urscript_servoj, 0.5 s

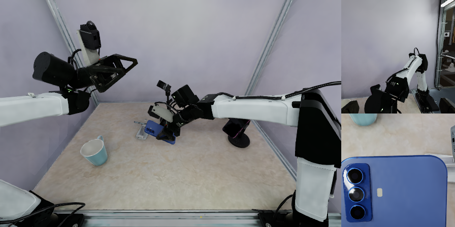R joints 49 115 92 -25 -24 -26, 298 47 162, 10 73 -68, 99 -11 2, 71. L joints -21 87 65 67 69 -45, 274 123 450, -11 -96 25, -99 13 4, 91. Camera -84 1 575, 77 0 -64, 0 -100 0
servoj([0.8623, 2.0034, 1.6103, -0.4384, -0.4142, -0.4530]) # right
rq_move(58) # right
servoj([-0.3741, 1.5266, 1.1412, 1.1768, 1.2024, -0.7888]) # left
rq_move(3) # left

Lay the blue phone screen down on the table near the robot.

servoj([0.9189, 2.2540, 1.9049, -0.7490, -0.2574, -0.5141]) # right
rq_move(170) # right
servoj([-0.3741, 1.5266, 1.1412, 1.1757, 1.2024, -0.7815]) # left
rq_move(1) # left
